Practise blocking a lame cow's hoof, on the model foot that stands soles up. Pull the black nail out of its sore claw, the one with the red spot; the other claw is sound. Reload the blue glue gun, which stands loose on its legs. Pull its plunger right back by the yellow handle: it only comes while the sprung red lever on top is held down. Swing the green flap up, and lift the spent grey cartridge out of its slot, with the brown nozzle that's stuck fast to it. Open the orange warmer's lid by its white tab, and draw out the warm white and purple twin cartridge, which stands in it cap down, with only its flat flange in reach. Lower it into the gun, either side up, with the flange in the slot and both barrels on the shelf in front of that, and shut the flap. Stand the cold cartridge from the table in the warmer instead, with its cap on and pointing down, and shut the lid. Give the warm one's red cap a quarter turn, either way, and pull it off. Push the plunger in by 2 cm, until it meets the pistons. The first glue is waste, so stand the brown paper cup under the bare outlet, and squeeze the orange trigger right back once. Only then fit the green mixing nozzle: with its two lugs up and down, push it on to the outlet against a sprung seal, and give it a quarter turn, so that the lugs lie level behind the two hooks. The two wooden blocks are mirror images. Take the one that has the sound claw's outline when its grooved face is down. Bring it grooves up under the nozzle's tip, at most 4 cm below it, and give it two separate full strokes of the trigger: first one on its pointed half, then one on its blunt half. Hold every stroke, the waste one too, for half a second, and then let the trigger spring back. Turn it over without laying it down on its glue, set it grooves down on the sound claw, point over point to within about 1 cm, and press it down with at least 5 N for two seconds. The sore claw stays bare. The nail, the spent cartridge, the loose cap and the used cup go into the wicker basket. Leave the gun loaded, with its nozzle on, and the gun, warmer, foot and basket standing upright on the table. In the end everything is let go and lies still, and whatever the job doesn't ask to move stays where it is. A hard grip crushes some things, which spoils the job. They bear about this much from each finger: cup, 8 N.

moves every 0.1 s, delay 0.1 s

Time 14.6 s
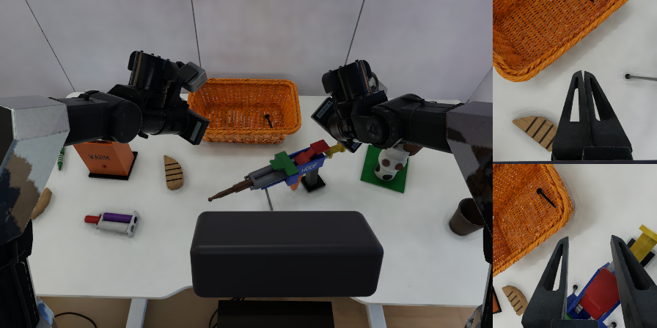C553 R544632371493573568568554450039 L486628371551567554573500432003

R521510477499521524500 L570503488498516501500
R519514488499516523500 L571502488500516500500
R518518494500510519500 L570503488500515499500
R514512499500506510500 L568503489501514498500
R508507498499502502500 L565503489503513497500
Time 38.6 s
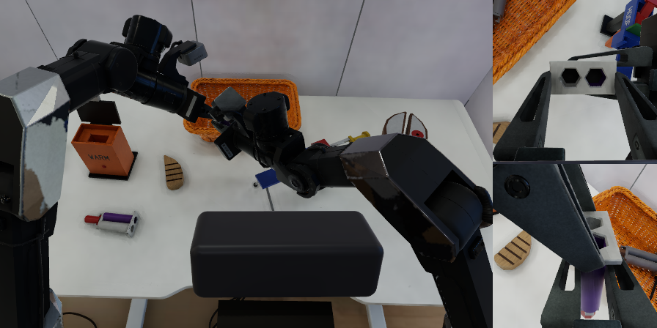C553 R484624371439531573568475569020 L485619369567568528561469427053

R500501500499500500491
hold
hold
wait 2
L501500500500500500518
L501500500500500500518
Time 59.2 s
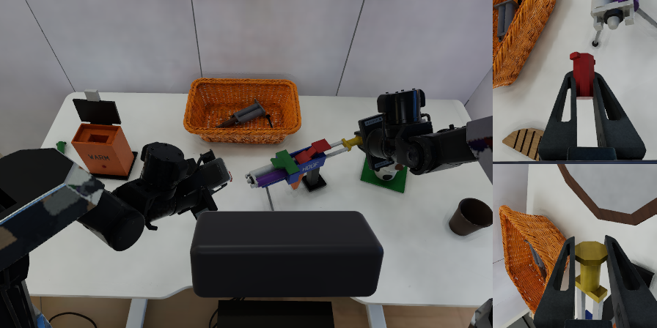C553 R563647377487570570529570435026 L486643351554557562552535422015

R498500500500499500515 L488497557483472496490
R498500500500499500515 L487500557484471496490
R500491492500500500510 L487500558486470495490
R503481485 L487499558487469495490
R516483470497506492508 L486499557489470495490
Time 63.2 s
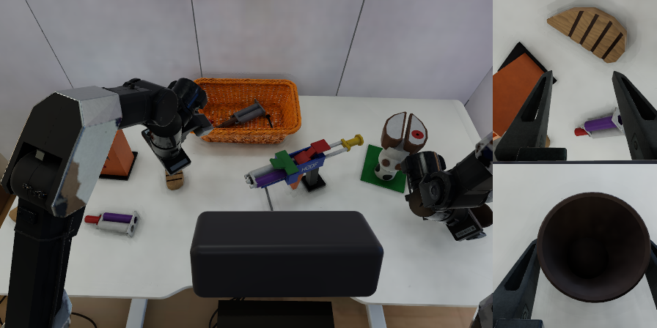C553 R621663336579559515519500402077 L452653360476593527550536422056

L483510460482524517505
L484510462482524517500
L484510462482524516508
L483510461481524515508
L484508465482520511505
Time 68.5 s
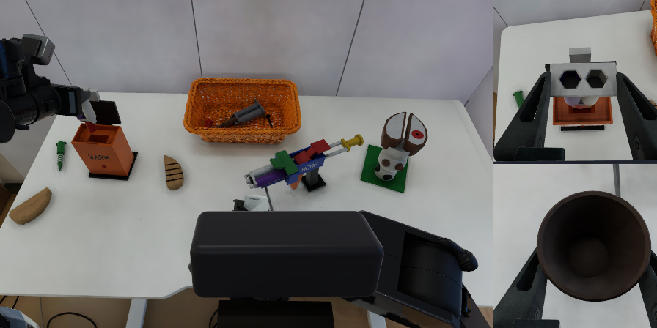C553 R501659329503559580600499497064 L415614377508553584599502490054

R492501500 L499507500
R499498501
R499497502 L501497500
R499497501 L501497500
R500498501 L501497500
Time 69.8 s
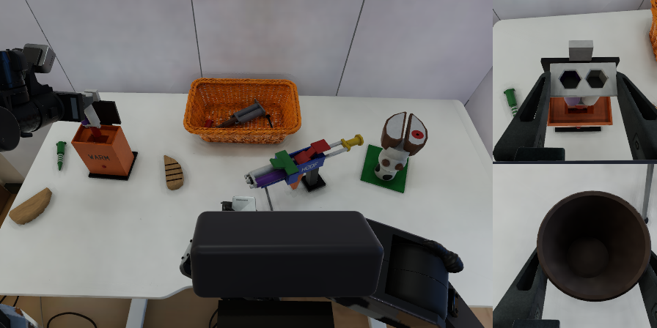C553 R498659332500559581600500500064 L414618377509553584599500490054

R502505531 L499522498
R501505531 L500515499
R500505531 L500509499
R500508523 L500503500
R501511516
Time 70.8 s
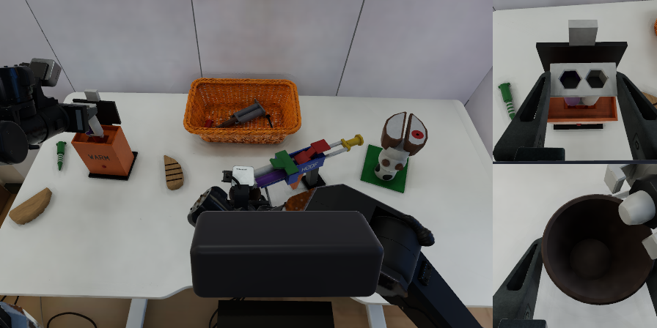C553 R498663348501559581600500498075 L414623377509554584599500490054

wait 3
R499498485 L500508499
R499494471 L500515497
R508491465498491493500 L500519497
R518490469497484487500 L500519499
R535492488497479484500 L500518500
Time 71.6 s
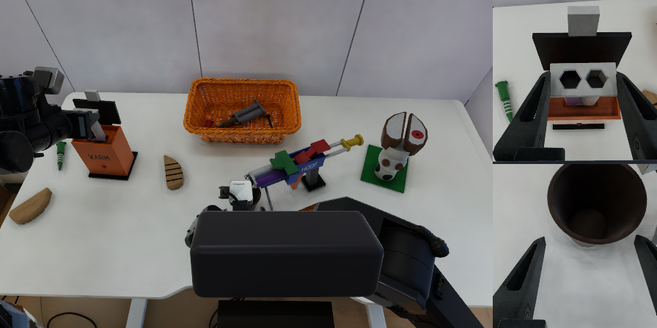C553 R500661336498560580599490510075 L414628376509553584599500490054

R544495503497474483500 L500519501
R560495520501480490500 L500514500
R567494527503485496500 L500508499
R564497529506493506500 L500502499
R557500531507500515500
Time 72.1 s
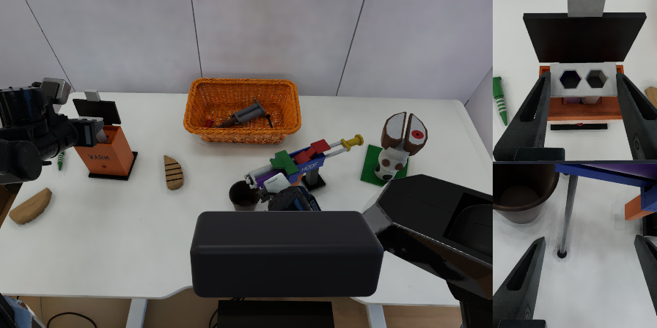C553 R523657345475558578586477545075 L414633377509554584599500490054

R546505525506503517500
R538508520504505516500
R521507510501504509500
R510505503
hold
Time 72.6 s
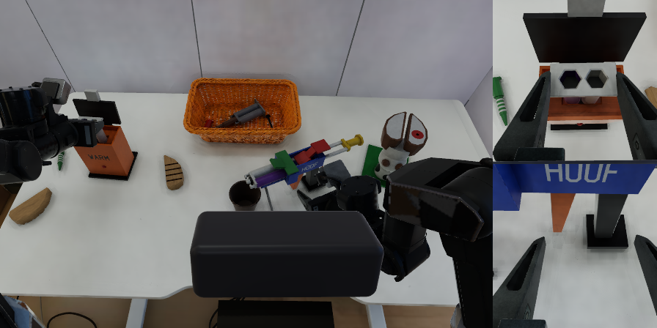C553 R537659353468547582591493540075 L414633377509554584599500490054

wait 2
R495505510 L500510500
R490511521500499500500 L500519501
R488515526 L500523501
R489516525 L500522501
R494509516 L500512500500500500514
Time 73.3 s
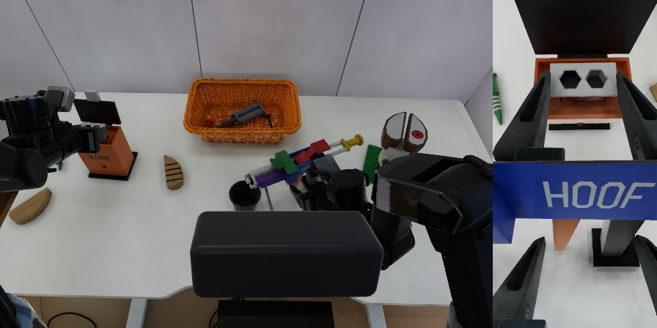C553 R533663361467547582591493541075 L414640377509554584599500490054

R498504507 L500505500500500500509
R501501502
R501501501 L500500502
L500499502
L500499502
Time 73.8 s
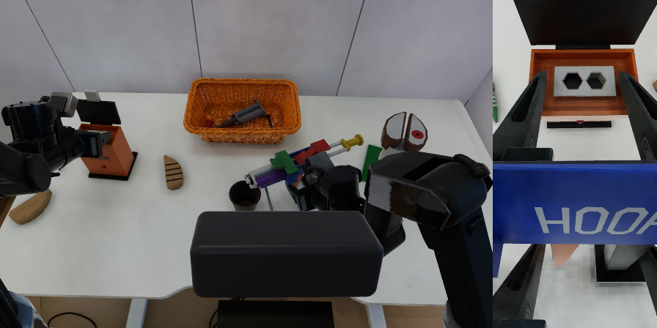C553 R532664362467547582591493541075 L414641376509554584599500490063

L500486498
L500472495
L500458502495499501479
L501455510490499502479
L502456518488500502466
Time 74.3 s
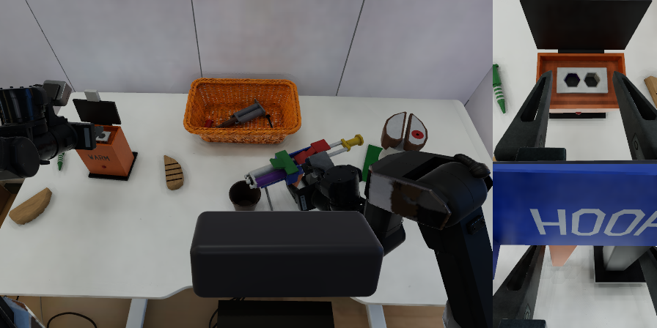C553 R532664362467547582591493541075 L414631376507563577600499491043

L504461521487501502476
L504469527489500502475
L505476530490500502486
L505487532494501501495
L504495533
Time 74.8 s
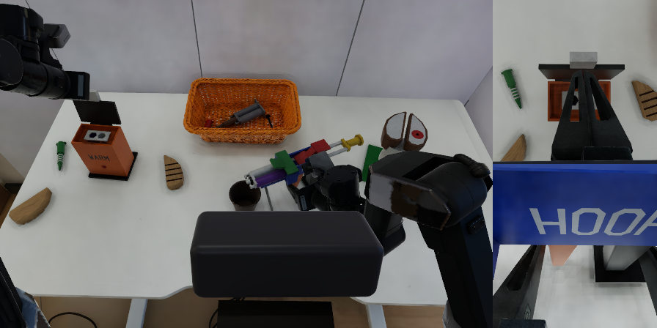C553 R532664362467547582591493541075 L415616387506576564600500491003

L503510526
L503520519
L503523514
L503523513
L501512496
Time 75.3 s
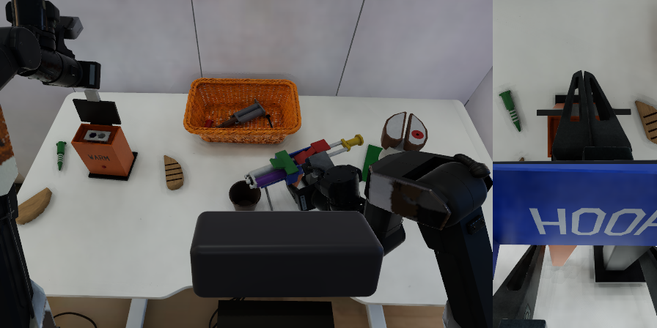C553 R532664362467547582591493541075 L416623397507576565600500490003

L499502480
L498496467
L497497462
L495506460
L495511461
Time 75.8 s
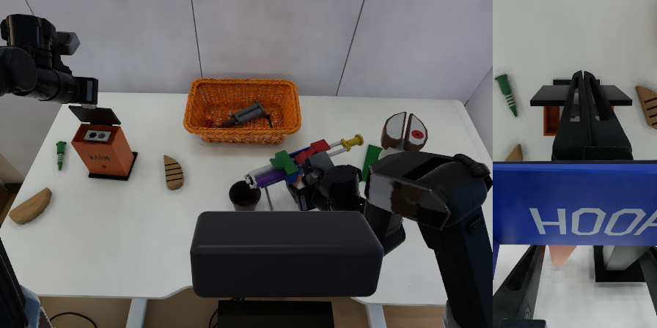C553 R532664362467547582591493541075 L415624383506576565600500491003

L496516463
L496519464
L497523470
L497526476
L499526484
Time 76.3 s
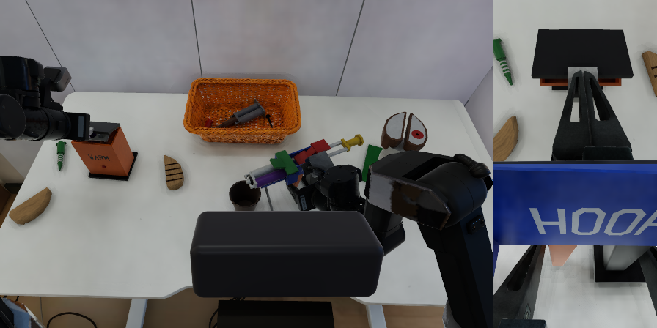C553 R532664362467547582591493541075 L414633369506576565600500491003

L499525488
L500514494
L500507497
L500494494
L499485488
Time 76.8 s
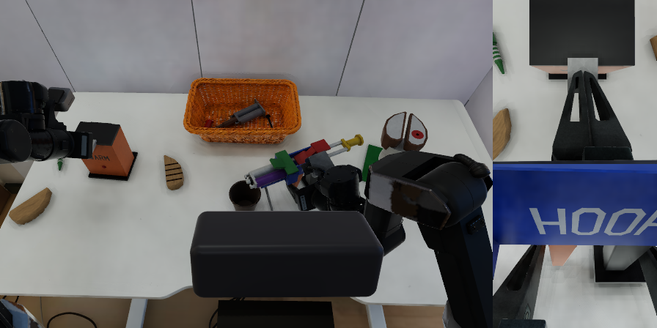C553 R532664362467547582591493541075 L413639365506577564600500491003

L498480486
L498478488
L499487494
L500494498
hold
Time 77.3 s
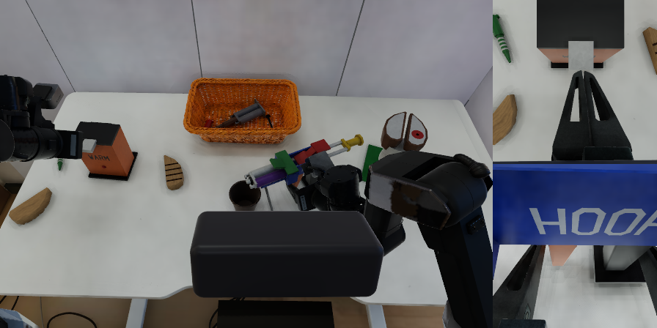C553 R532664362467547582591493541075 L413632360506576564600500491003

hold
hold
R500500500500499500489
R500500500500499500489
R501500501500500500493
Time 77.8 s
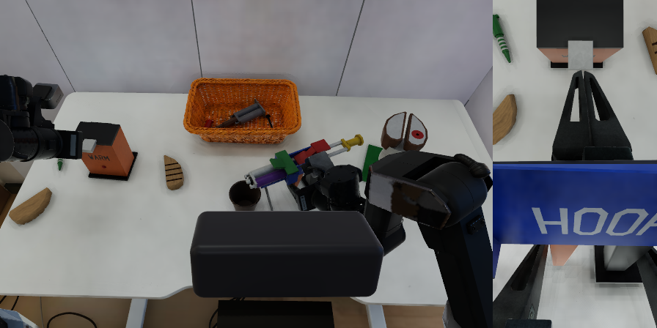C553 R532664363466547582591493541065 L413632360506577564600500491003

hold
hold
hold
R502500501501500498485
R505501502502500495485
R506501503503500494471
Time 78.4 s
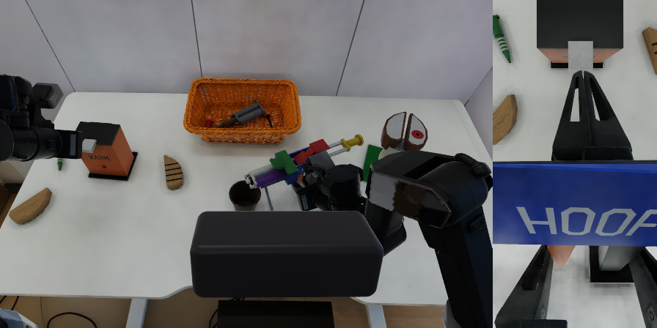C553 R533664363468547582591490541054 L413632360506577564600500491003

R508501503504500493476
R504501501502500497485
R502501500501500498487
R502501500500500499487
R502501500500500499487
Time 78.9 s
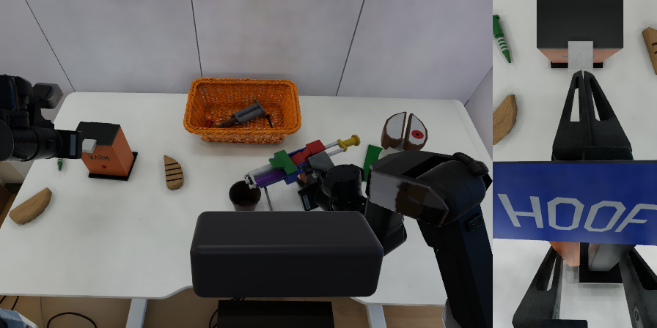C553 R534664364469545584590484541044 L413632360506577564600500491003

hold
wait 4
R499500499499500501490 L500500500500500500506
R496500497498500504490 L500500500500500500506
R493499496497500507514
R490498495496500509511
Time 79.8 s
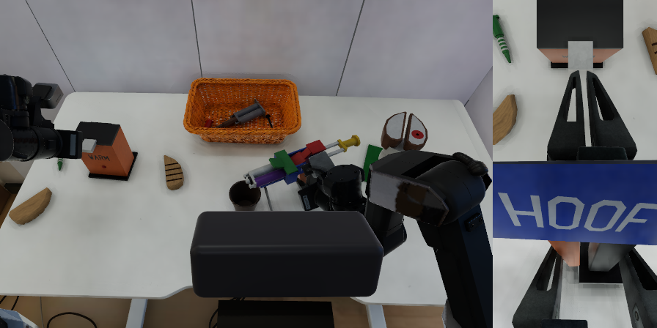C553 R534664364468546583590488541048 L413632360506577564600500491008

R492498497497500507530
R495498498498500504522
R503492487499501502512 L484501505505495500500
R509485476 L468502509510491500500
R501476465498506502507 L453518510508490502509
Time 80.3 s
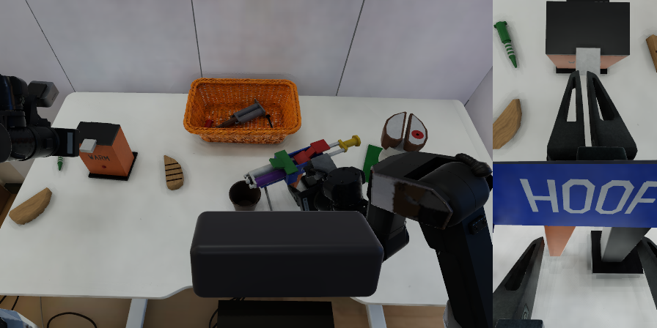C553 R535663358467548581591493541078 L407631363502571570600501496008

R490472458495512504506 L446533512503491504509
R468473461494515506500 L452548518501497507514
R458478469494519507500 L461554524502504510510
R450482476497517505500 L471556524507493502517
R450483479499515503500 L475553522513479493513
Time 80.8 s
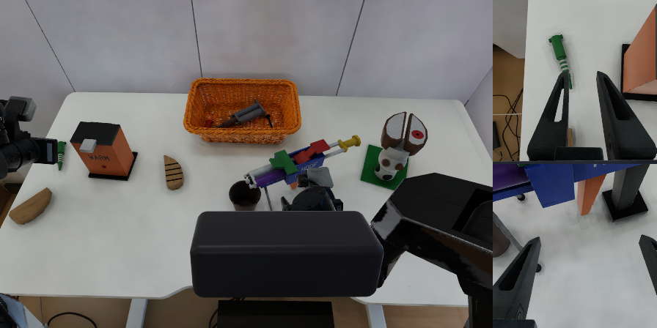C553 R526654342493555583600501508083 L385649374489561578599511505031

R453487483499513500500 L483545515513480493506
R455491486498512498500 L489538511511486493500
R459494490497512499500 L497522505505493496500
R461495492497511499500 L500509500
R462496495497511501500
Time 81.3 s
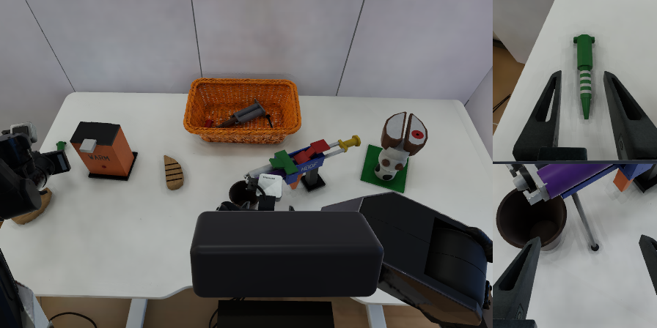C553 R508651335516559579598497482083 L379663379477551583596500528037

R461496495497511502500
R464496495498509503500
R466497494500508505500
R477498495500504504500
R489500498
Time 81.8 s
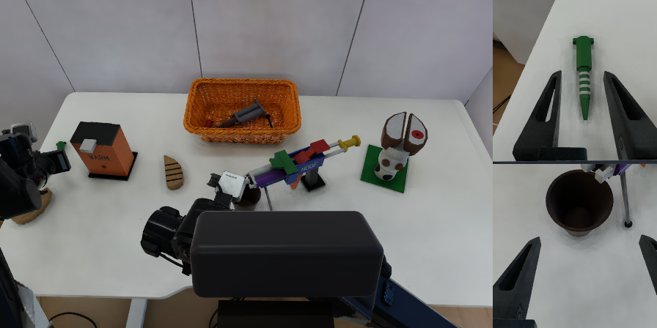C553 R494650333526561574595498468083 L379663379476551583596500528037

R497498499
R498497499
R498497499
R498498499
R499498499
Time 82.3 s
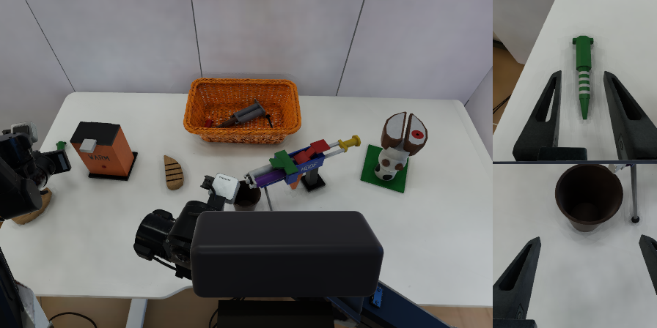C553 R493650332526562574595498468083 L379663379476551583596500528037

hold
hold
hold
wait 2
R504508510 L500512506500500500495
R508516519 L500523513500501500495
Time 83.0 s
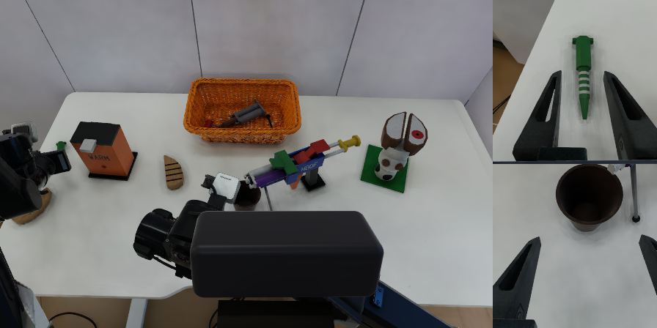C553 R493650333524562575595500469083 L379663380476550583596500528035

R514522527500501500494 L498527518
R515524530500501499494 L496522521
R513520527 L497510514500500500474
R510517522 L499503506501500500474
R506512512 L500501501500500500487
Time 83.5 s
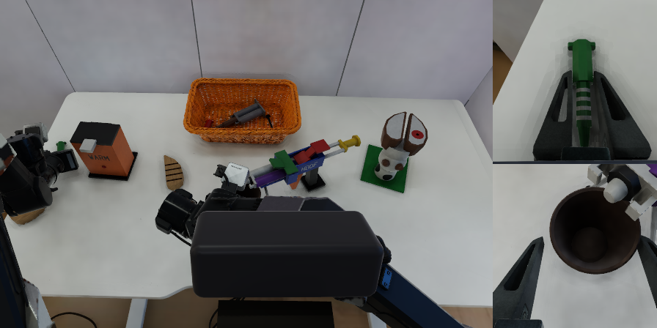C553 R498659346525561575595500469078 L378671386477551583596500527015

R503506504 L500500501500500500492
R501502501 L500500501500500500492
L500501500500500500492
hold
R500501500500500500488
